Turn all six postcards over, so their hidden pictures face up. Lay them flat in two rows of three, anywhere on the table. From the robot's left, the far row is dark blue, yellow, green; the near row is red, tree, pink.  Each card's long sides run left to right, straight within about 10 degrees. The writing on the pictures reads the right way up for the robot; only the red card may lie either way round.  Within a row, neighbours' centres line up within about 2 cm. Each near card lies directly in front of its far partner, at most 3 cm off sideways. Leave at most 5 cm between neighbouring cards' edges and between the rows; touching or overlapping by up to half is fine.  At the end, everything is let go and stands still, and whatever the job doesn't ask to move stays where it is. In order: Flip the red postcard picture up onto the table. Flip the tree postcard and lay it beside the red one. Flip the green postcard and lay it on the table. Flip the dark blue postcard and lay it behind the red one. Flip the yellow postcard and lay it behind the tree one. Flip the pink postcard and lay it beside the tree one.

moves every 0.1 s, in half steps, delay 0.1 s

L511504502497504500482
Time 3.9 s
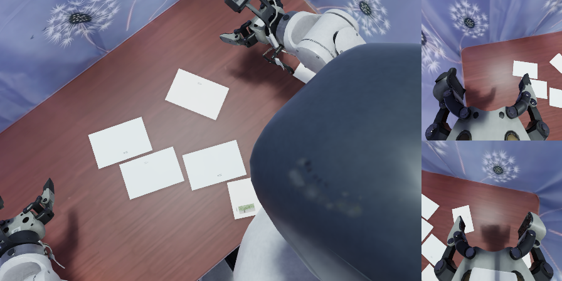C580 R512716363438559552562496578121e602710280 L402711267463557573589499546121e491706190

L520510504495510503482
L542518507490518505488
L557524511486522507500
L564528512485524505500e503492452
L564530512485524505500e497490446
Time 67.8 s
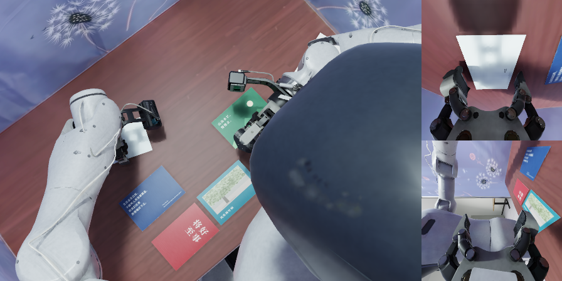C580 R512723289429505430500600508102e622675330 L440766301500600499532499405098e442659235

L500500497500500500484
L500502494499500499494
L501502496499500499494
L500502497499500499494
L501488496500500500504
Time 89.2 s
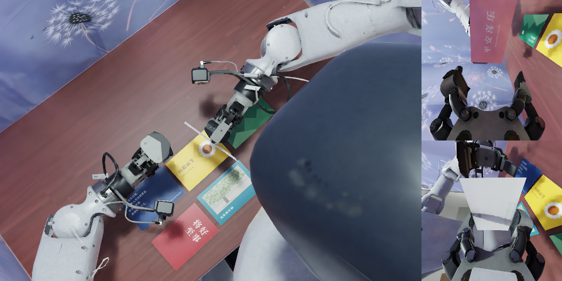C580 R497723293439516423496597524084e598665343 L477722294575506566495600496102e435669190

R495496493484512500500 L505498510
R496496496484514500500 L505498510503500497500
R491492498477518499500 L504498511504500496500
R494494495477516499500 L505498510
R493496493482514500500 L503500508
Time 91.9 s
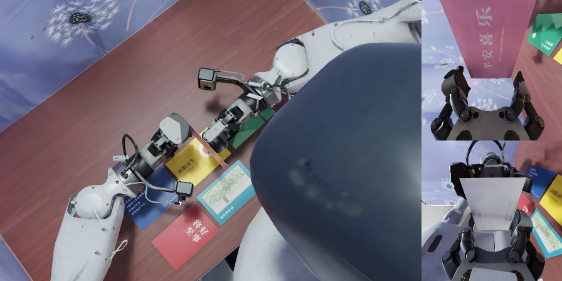C580 R494721291425500434499600500084e602672340 L487721304575501566499600499099e438675197

L501498501500500500484
L501498501500500500490
L501498501500500500490
R500500500500500500519 L500498500500500500490
R500500500500500500519
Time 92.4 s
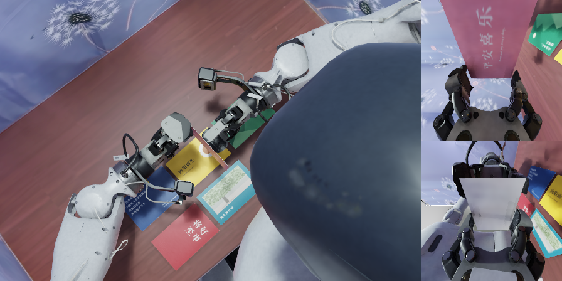C580 R494721291425500434499600500084e602672340 L488721304575501566499600499088e438674197

R508500509500500500513 L498500496
R517500517 L495504490
R531504538503502497500e534494495 L505512483493494502490
R541506550505502494500e542488495 L518520476486490501490
R545508558508502491500 L531522474476486500490
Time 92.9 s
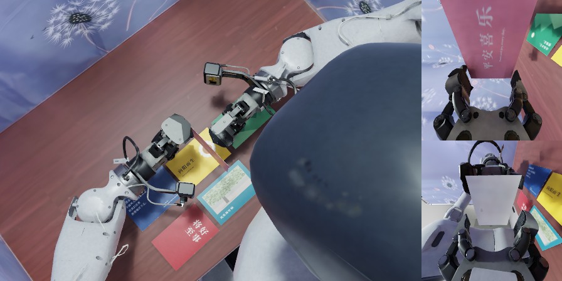C580 R498721295426501433500600501102e606670339 L488721302573504568499600496087e438673194

R545508558511502488500 L531524477470480500490
R543504560513502488500 L535520478469478502490e501490453
R543504560513502488500 L537520479467478501490
R542506558513502488500 L534514482470478500490
R543506557512502487500 L533516484470480500490
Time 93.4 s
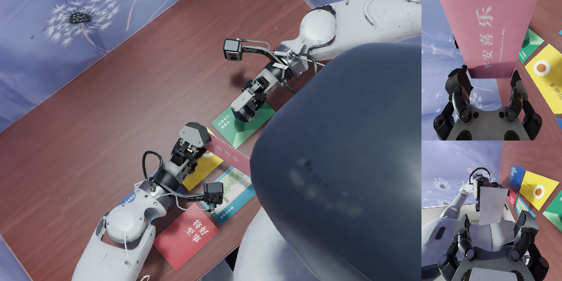C580 R510723308426516434511599511102e616663339 L496728298558526577500595468087e437671184

R542506553511502488500 L537518482469480499490
R537506552512500489500 L536520484469478499490
R533506548512500487500 L537520485469478499490
R528504544512502487500e525488490 L539520486467478501490
R525502538513502488500e525488490 L540516488470480500490
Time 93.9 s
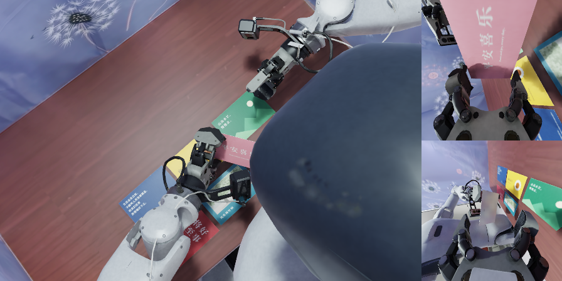C580 R519725320430531436523595521102e622657338 L503735295541550576509581442087e439673183

R523502531512502489500 L540516490470480500490
R522502527511500488500 L539520489469478499490
R516500527512500487500 L540518490470478498490
R513498525513502488500 L538520491470478500490
R513498522512502489500 L538520493470478500490
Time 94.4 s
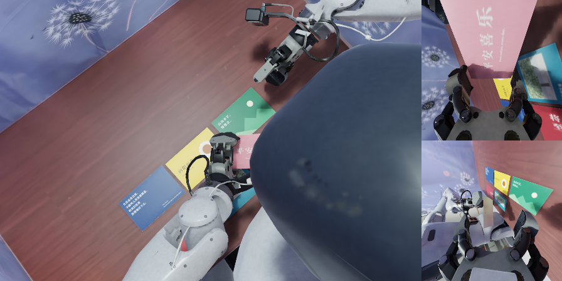C580 R525726326434544440533590529102e626654337 L510740291526570566521563425087e444681189

R513498519512500489500 L538522493469478499490
R510498516512500489500 L534524492469478499490
R507496514512500489500 L532526494469478499490e563548540
R507498514512500489500 L532528494467478501490e568544541
R504498514511500491500 L532530494467478501490
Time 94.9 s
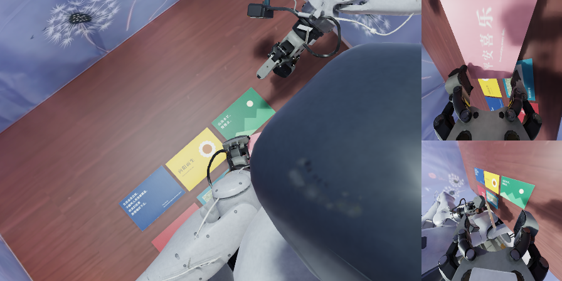C580 R528727331440559446544581539102e628651336 L518748288511589544538537415087e458694202

R505498512508500494500 L531530495470476500490
R502496507 L527532494467476501490
R500496503 L528534493467476501490e514484584
L522532496467476501490e476448615
L503528503471482506490
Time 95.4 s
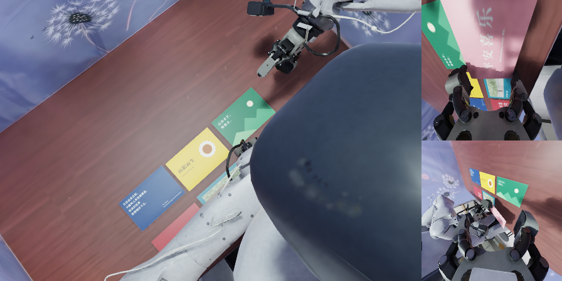C580 R529727332443564448547577543102e629651336 L526756285506598517557511419087e469697217

L493516507483490507490
L500516503489492504490e500476543
L503518500487490502490e502476540
L499516504489492504490
L500514503493496502490
